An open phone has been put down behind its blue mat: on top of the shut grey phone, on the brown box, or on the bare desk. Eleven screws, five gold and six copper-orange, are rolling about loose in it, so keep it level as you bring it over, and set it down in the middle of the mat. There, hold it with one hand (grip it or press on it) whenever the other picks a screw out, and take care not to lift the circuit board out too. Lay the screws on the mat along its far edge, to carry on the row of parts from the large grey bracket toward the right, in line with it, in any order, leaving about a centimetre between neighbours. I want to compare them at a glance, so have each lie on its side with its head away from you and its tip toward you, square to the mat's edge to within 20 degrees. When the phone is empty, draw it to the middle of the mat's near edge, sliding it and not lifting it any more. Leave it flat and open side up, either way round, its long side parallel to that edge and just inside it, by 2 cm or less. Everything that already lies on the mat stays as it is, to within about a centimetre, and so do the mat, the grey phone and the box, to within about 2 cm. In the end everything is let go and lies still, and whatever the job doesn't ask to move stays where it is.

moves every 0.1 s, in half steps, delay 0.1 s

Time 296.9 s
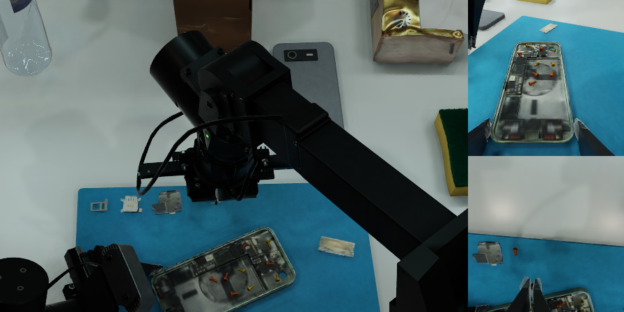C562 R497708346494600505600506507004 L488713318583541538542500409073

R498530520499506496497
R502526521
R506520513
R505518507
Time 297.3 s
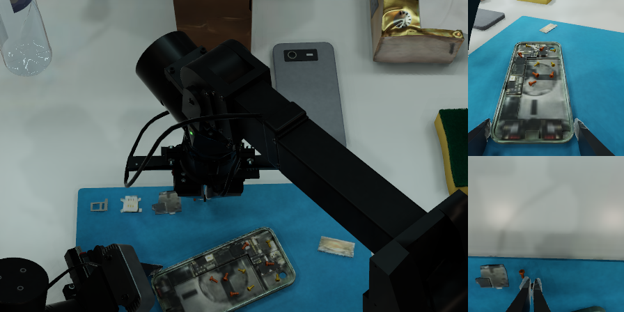C562 R496713349495600504600505504004 L488713318583541538542500409073

R503514505
R501512504
R504510503502498498514
R502510502502498498507
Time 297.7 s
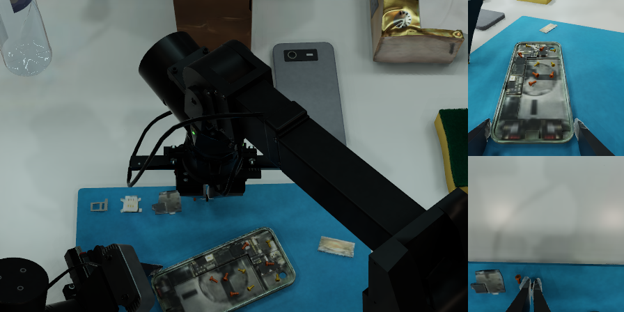C562 R496714349495600504600505504005 L488713318583541538542500409073

R501492504
R501474506
R502466502
R505466497
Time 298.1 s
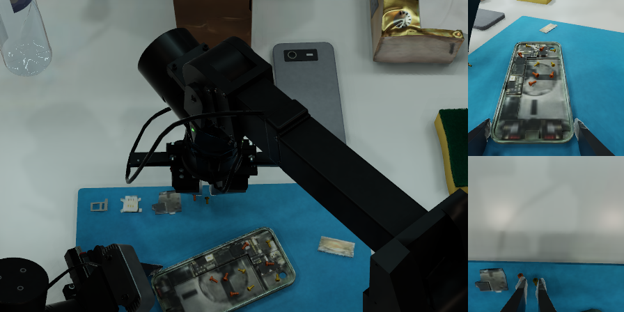C562 R496710350495600505600505504010 L488713318583541538542500409073

R505478497501452494500
R505494497504404489500
R514506480504408493500
R524512460501432496500
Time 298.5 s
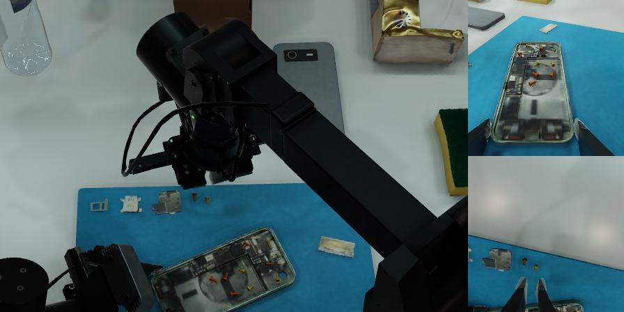C562 R498708348496600504591502541010 L488713318583541538542500409073

R520502451502450500500
R509494453505456507500
R498498447505456507500
R492502445503460507500
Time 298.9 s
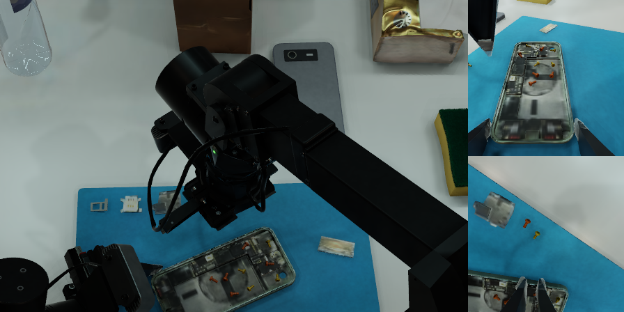C562 R502708338495600502576502565010 L488713318583541538542500409073

R491500466503472505500
R487500473501476504500
R489502473502478502500
R488502469502478502500
